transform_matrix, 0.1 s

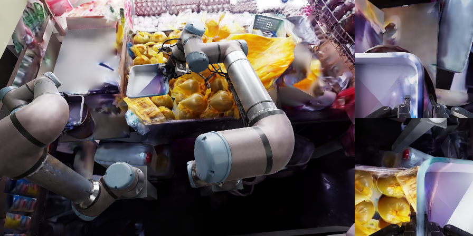R 435 25 292, -2 41 -91, -3 91 41, 11. L 312 595 104, 33 1 -95, -94 -4 -33, 29. Camera -158 11 1025, 45 -3 -89, -8 -100 -1
right matrix: -0.999 -0.027 -0.017 0.435 -0.032 0.909 0.415 0.025 0.004 0.415 -0.910 0.292; gripper: 0.011
left matrix: 0.040 -0.945 0.325 0.312 -0.999 -0.039 0.010 0.595 0.003 -0.326 -0.946 0.104; gripper: 0.029

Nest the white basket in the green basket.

right matrix: -0.999 -0.027 -0.016 0.435 -0.032 0.908 0.418 0.144 0.003 0.418 -0.908 0.273; gripper: 0.000
left matrix: 0.040 -0.945 0.324 0.301 -0.999 -0.039 0.010 0.594 0.003 -0.324 -0.946 0.132
